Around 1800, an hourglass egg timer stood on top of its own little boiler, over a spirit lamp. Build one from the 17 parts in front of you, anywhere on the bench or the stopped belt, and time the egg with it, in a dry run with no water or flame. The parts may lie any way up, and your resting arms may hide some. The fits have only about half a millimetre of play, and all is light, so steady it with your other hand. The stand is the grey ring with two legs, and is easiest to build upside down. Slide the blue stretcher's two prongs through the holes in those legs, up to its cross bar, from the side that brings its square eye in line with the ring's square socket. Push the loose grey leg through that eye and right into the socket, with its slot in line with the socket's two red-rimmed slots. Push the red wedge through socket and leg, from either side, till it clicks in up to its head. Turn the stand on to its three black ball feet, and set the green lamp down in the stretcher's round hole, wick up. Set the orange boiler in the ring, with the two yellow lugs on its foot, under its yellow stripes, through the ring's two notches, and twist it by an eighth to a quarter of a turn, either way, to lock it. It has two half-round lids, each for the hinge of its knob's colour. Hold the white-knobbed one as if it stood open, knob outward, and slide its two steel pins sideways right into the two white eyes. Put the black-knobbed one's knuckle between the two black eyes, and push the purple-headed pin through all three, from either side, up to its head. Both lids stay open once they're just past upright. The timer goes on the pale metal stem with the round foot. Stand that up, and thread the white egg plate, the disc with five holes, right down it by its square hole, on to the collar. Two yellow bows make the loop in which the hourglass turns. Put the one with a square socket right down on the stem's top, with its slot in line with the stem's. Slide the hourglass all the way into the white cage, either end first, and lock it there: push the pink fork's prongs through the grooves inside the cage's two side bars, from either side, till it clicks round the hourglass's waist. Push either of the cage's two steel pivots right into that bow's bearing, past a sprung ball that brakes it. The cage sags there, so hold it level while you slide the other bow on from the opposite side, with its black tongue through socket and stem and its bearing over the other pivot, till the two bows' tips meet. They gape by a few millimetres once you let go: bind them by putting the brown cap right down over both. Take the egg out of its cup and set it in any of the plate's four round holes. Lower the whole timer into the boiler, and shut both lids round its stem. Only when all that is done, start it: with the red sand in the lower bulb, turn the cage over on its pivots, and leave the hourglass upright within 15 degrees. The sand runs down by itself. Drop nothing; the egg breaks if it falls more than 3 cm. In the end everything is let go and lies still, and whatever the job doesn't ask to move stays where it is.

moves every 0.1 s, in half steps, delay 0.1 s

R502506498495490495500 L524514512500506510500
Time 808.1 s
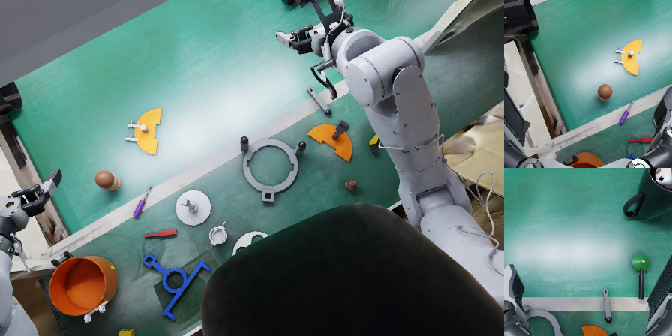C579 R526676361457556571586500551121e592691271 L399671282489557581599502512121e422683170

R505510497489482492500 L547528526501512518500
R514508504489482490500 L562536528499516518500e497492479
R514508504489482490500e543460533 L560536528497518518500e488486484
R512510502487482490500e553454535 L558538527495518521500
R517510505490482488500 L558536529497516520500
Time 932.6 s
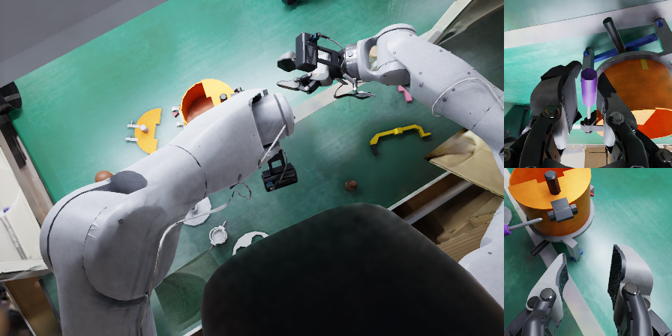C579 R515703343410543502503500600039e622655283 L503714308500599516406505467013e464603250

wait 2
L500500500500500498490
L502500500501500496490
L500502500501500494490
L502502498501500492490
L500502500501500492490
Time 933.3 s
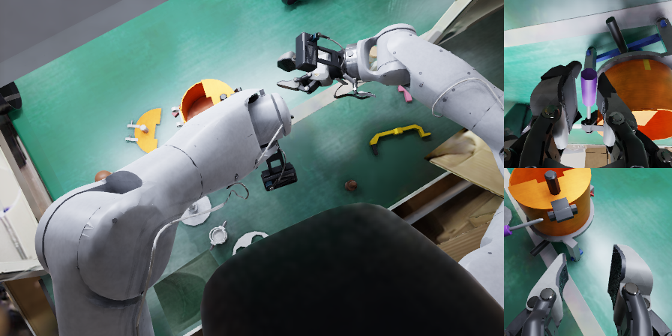C579 R515703343410543502503500600039e622655283 L504714309502599517406508467013e463603250

L500500498501500494490
L500500498501500494490
L500500500501500492490e472508500
L500500502503500492490e470508499
L500502498501500492490
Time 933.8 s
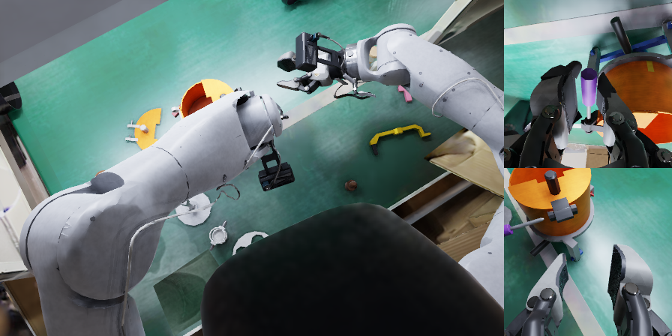C579 R515703343410543502503500600039e622655283 L503714309508598518407514467013e459603250

L502500502
L497500508
L496500510
L499502508
L498500510
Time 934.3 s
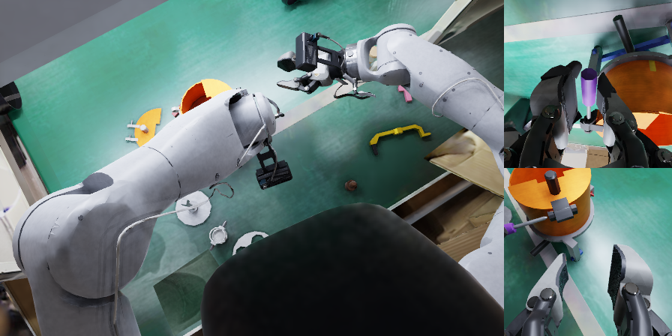C579 R515703343410543502503500600039e622655283 L503714310510598518407516467013e456604250

L496500514
L498500510
L499502508e491510503
L496502510e491512503
L496502510
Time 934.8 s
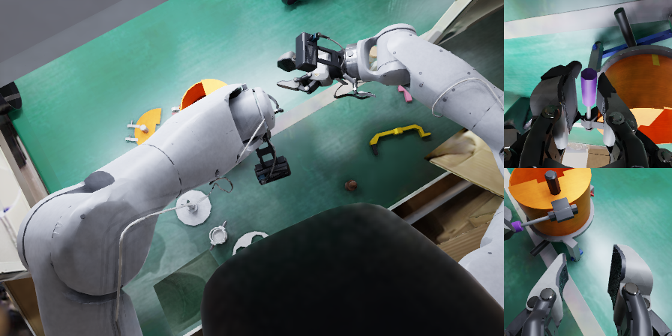C579 R515703343410543502503500600039e622655283 L502714313510598519407516468013e457605250

L500500500
L500500500
hold
hold
hold
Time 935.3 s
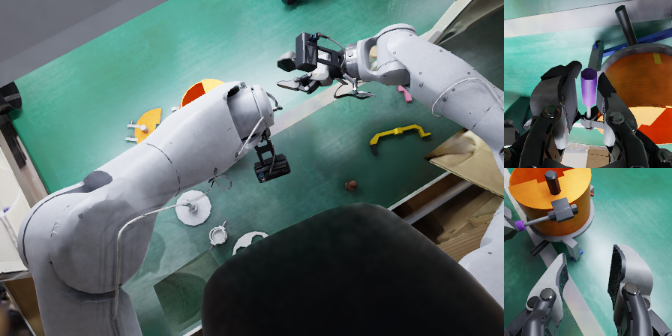C579 R515703343410543502503500600039e622655283 L502714313510598518407516467013e456606251

hold
L497500506
L496500510
L496500514
L499500508
L497500508
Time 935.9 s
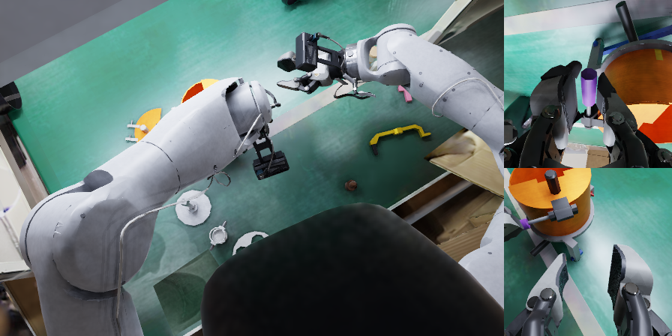C579 R515703343410543502503500600039e622655283 L502714315511598518407516467013e456607251

L496502510
L496502514
L496500510
L496500510
L496500510e493512503
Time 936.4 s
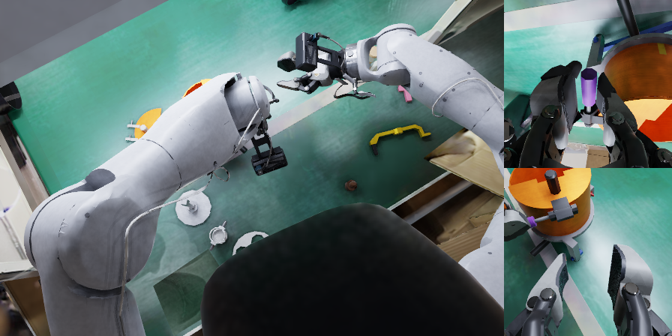C579 R515703343410543502503500600039e622655283 L501714317511598518407516467013e457608251

L496500514e491514503
L499500508
L496500510
L496500510
L496500514
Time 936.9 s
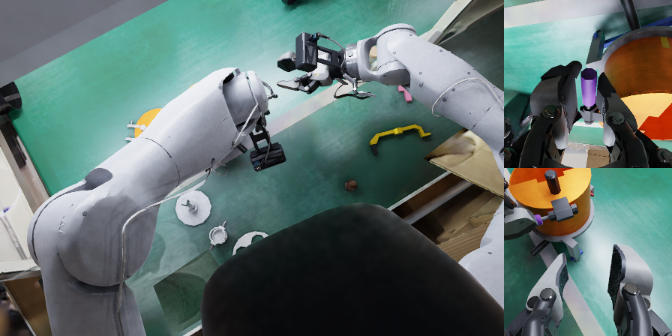C579 R515703343410543502503500600039e622655283 L500714319511598518407516467013e456610252

L496500510
L496500510
L496500512502502500490
L496500514
L499500508
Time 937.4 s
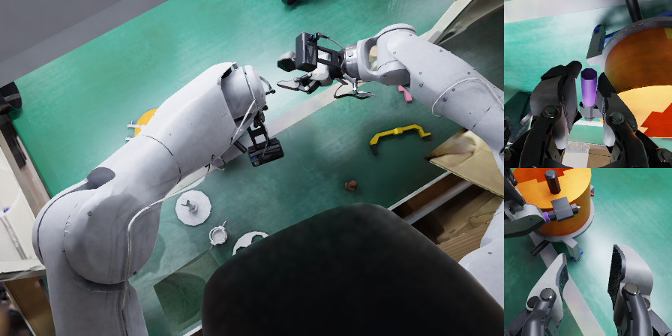C579 R515703343410543502503500600039e622655283 L499714322511598518407517468013e457611252

L499500506e492508501
Le490508500
hold
hold
hold
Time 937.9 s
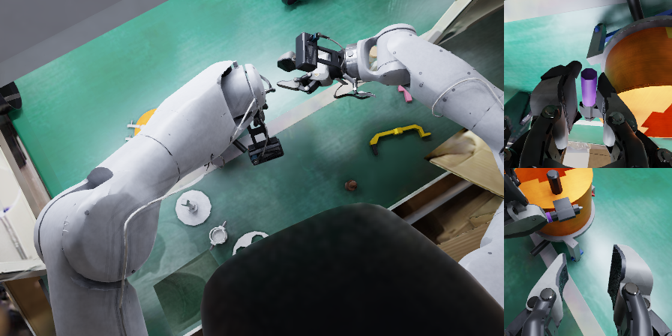C579 R515703343410543502503500600039e622655283 L499714322511598519407516468013e457612252

L498500502502500500518
L498500502502500500518
L500500498500500500514
L503500496
hold
hold
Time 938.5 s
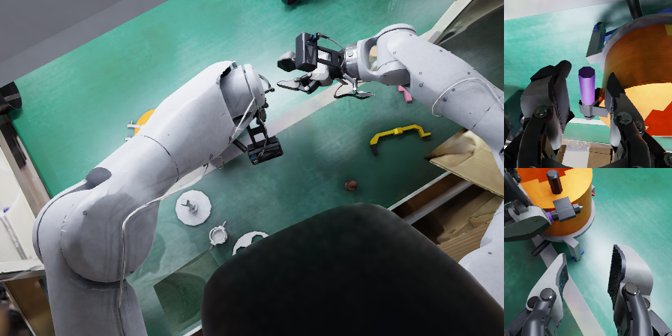C579 R515703343410543502503500600039e622655283 L499714323511598519407517468029e456612252

hold
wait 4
L497472495
L494444489498498500500
L481442493499484494500
L470456495500472488500
